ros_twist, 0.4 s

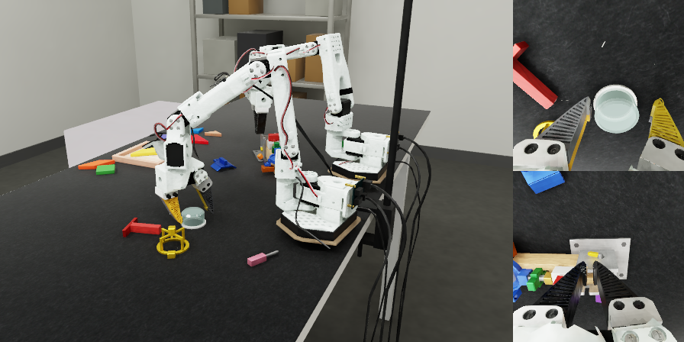R 223 -169 65, 1 1 -100, 60 -80 0, 0. L 170 181 17, 1 0 -100, -42 -91 -1, 46. Camera -224 738 340, 42 -84 -35, -89 -45 0

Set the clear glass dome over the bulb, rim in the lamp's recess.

right_twist: {linear: {x: 0.000, y: 0.000, z: 0.000}, angular: {x: 0.00, y: 0.00, z: 0.00}}
right_gripper: {position: 0.000}
left_twist: {linear: {x: -0.001, y: 0.000, z: 0.000}, angular: {x: 0.00, y: 0.00, z: 0.00}}
left_gripper: {position: 0.003}
